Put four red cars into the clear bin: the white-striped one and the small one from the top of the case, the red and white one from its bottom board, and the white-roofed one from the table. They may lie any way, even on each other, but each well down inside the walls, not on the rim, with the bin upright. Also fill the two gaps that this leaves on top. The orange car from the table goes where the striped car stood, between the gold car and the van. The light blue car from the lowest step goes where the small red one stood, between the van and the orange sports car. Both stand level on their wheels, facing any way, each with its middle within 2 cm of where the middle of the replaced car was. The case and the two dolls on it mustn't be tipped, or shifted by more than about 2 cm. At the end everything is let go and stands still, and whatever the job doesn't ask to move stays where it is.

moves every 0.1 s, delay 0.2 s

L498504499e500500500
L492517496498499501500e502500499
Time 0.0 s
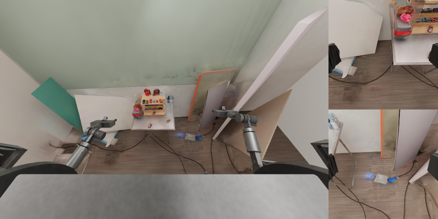C551 R627704412501567574600499500096e631667276 L366717395501566575600500499096e361669257 E500550

L485534490495497502500e503501499
L480548484494497503500e504501497
L477560476492497504500e506501496
L476571466490496504500e507501496
L478578456489497503500e508501495
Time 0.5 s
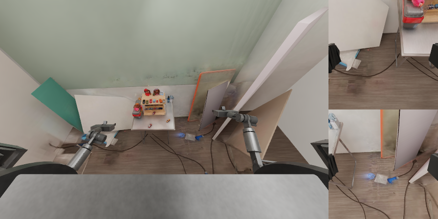C551 R627704412501567574600499500096e631667276 L360731391496570571600503502096e362669256 E500550

L483582445487498502500e509501495
L489583435486498501500e509501495
L496580426486499500500e509501494
L504575420486500499500e509501494
L513569416486501498500e509501495
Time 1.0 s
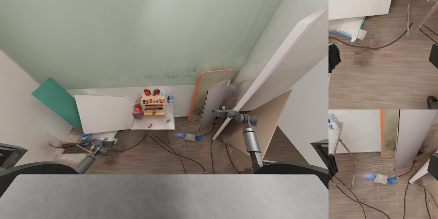C551 R627704412501567574600499500096e631667276 L349778360489585551599510506096e367670253 E500550

L520560416487502496500e509501495
L524549421488501495500e508501495
L525538429489501496500e507500496
L524528441492502496500e506500496
L520519456494501496500e504500497
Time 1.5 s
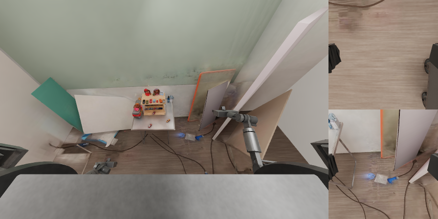C551 R627704412501567574600499500096e631667276 L358812315495596528600505501096e372671250 E500550

L512510475496500498500e502500499
L504503492e501500499
hold
hold
hold
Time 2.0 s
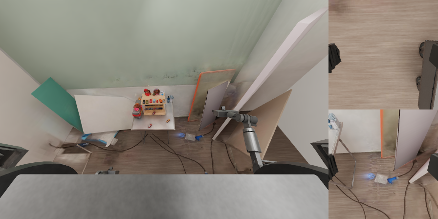C551 R627704412501567574600499500096e631667275 L365819299500598521600500500096e373671250 E500550

hold
R497503496500500500495 L500504501
R494506492500500500495 L500508501
R492507490 L500508501
R492507490501501500500 L500509501
R493507490 L500509501
R492509490 L500510500
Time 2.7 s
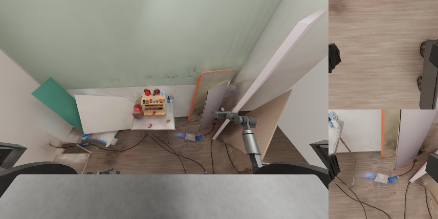C551 R625706409501567575600499500092e629668272 L365822299500598521600501499096e373672255 E500550

R492508490 L500510500
R495506493 L500508500
R495506493500500500495 L500508500
R493507491501501500495 L500509501
R492509491 L500510500
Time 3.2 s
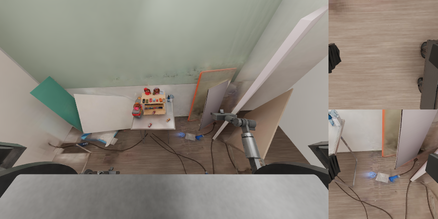C550 R624704407501566575600498500090e630667270 L369821300499598521600500500096e377670256 E500550

R492508490 L500510500
R493508490 L500510500
R493508491 L500511500
R493508491 L500511500
R495506493 L500507500
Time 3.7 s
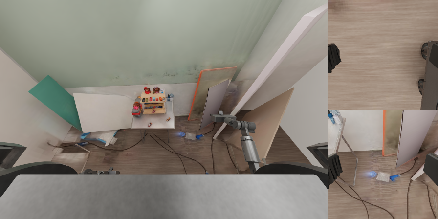C551 R619703397501565576600498500087e627668260 L368821294499598521600500501096e377671250 E500550

R494506493501501500495 L500507500
R493507491501501500495 L500509500
R492509490 L500511500
R492508490 L500510500
R492508490 L500510500
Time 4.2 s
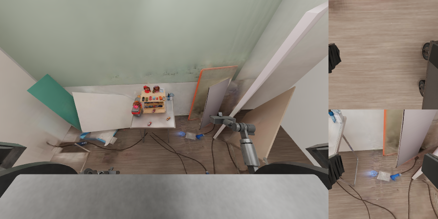C550 R617700396504565576600498496083e622667259 L367820303500598521600500499096e375669260 E500550

R493508491 L500510500
R493508491501501501500 L500511500
R494506493 L500508500
R494507492500500500495 L500507500
R493507491500500500495 L500509501
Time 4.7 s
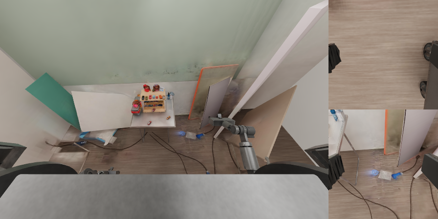C551 R615703390503564577600499497083e624672253 L371824297499598521600500501096e380674254 E500550

R493508491 L500511500
R493508490 L500510500
R492508490501501500500 L500510500
R492508490 L500510500
R492509490 L500510500
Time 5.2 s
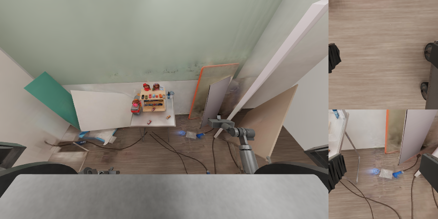C551 R610701386503564577600499496078e619670249 L368823299500598521600500500096e377673256 E500550

R495506493 L500508500
R495506493500500500495 L500508500
R493507492501500500495 L500509500e498508504
R492508491 L501510500
R492508490 L500510501
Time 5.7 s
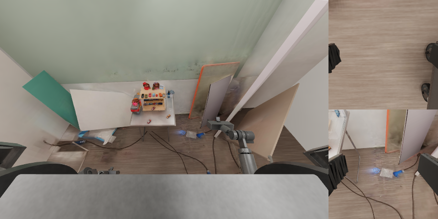C551 R610697385504563578600499496075e619667247 L372821302499598521600501500096e381670259 E500550

R493508490500501500500 L500510501
R493508490 L500510500
R492508490 L500510500
R494506493 L500508500
R494506493501501500495 L500508500
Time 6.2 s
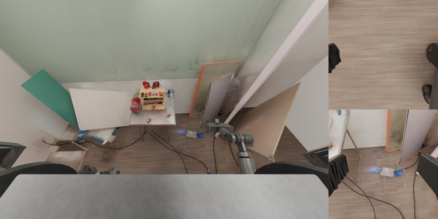C551 R604698377504563578600499495074e613668239 L370823300500598521600500500096e378672257 E500550

R493507491501501500495 L500509500
R492509490 L500510500
R493508491 L500510500
R493508490 L500511500
R492508490 L500511500
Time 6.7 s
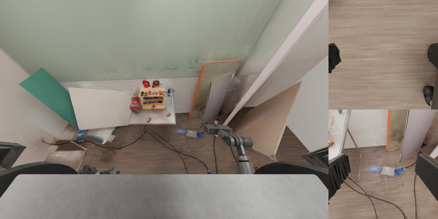C550 R601696373506562578600499494069e610666235 L371822302500598521600500500096e379671260 E500550

R492508490501501501500 L500510500
R495506493 L500507501
R495507493500500500495 L500508501
R493507492500500500495 L500509500
R492508490e489504489 L500510500
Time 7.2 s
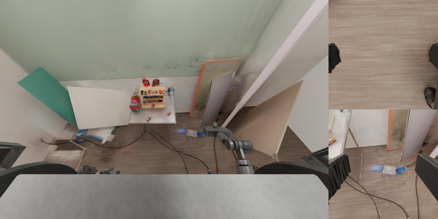C550 R593696369506561579600499493069e603665230 L366823301500598521600500500096e374672259 E500550

R492508490e489504488 L500510500
R492508490 L500510500
R492508490501501500500 L500511500
R493508490 L500511500
R495507493e502505494 L500508500
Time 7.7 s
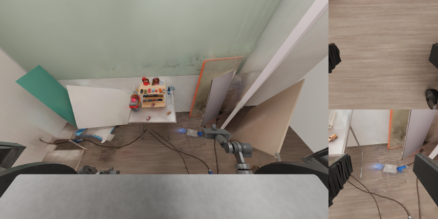C550 R593694363506561579600499493065e603661224 L371823301500598521600500500096e379672258 E500550

R494506494500500500494e503506495 L500507500
R493506492500500500495 L500509500
R493508490 L500510500
R493508490501501500500 L500510500
R492508490 L500510500
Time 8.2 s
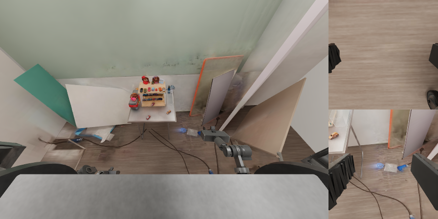C551 R584695355507560579600499491060e594662216 L365825300500598521600500499096e372675257 E500550

R492509490e504508492 L500510500
R492508490e507510494 L500510500501500499500
R495505494 L500508500
R495506493501500500495 L499508499
R493507491501500500495 L500509500
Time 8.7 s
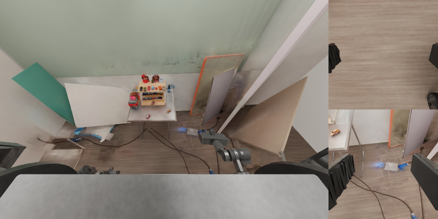C550 R585690352507560580600499491060e599655213 L370821300500598522600500500096e377670258 E500550

R492508490 L500510500
R492508490e504509494 L500510500
R492508490e507510495 L500510500
R493507491501501500500 L500511500
R493507491 L500510500
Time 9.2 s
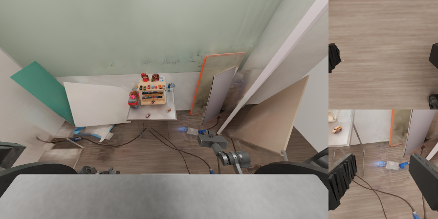C551 R586695348507559580600499491055e604659209 L375827300500598522600500500096e382676258 E500550

R494507493e507508498 L500508500
R495506494500500500495e511510500 L500507500
R495504495501500500495 L500507500
R496505494 L500506500
R496505494 L500506501
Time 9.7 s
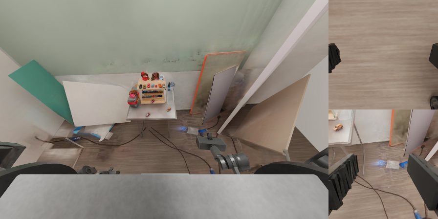C551 R575692345508558581600500490052e597657207 L367826300500598521600500500096e374675258 E500550

R496504495e507508500 L500506501
R496504495e510510502 L500505500
R497503497 L500504500
R497503497 L500504501
R497503496 L500504500
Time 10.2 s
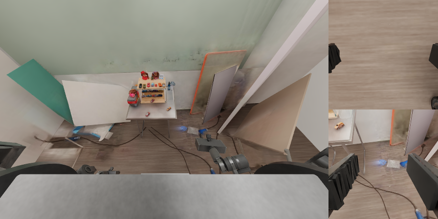C549 R576686346509558581599500490051e601651210 L370821306501598521600499499096e377670264 E500550

R498503497e506507502 L500504500
R498503497e509508503 L500503500
R498502498 L500503499
R498502498 L500503500
R498502498 L500503500
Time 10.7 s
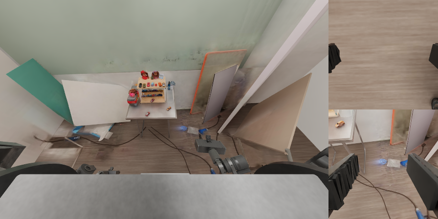C549 R575686344509558581599500490051e603652210 L370821306501598522600499500096e377670264 E500550

R499502498 L500502500
R499502498e507506504 L500502501
R498501499e508507505 L500503501
R498501500 L500503500
R499502499501501500500
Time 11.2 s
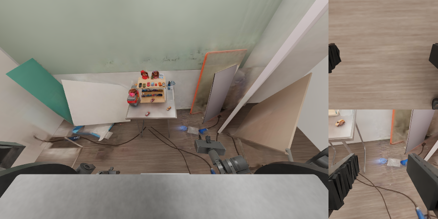C550 R570685339508558581599500490051e600652205 L366821301500598521600500500096e373669260 E500550

R499501498 L500502500
R498502498e505504502 L500502500
R499502498e506506503 L500502500
R499501499 L500502500
R499502499 L500503500
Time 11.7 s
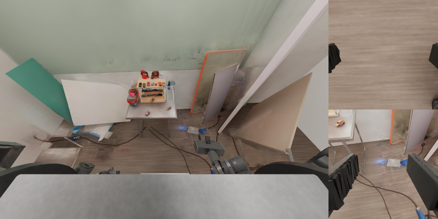C550 R569685338509558581599500489051e601652206 L366821301500598521600500500096e374669260 E500550

R499501499 L500502500
hold
hold
hold
hold
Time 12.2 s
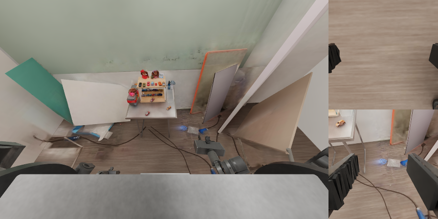C550 R569685338509557581599500489051e602652206 L366821301500598522600500500096e374669260 E500550

B505502502
B510503504
B514505505
B518506506
B520507507
B520507507
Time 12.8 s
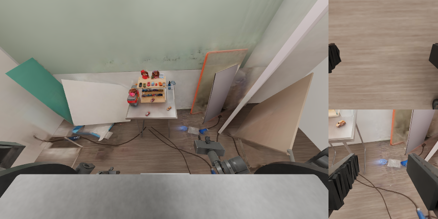C550 R569685338509557581599500489051e601652206 L366821301500598522600500500096e373669260 E500550

B521507507
B520507507
B520507507
B520507507
B520507507
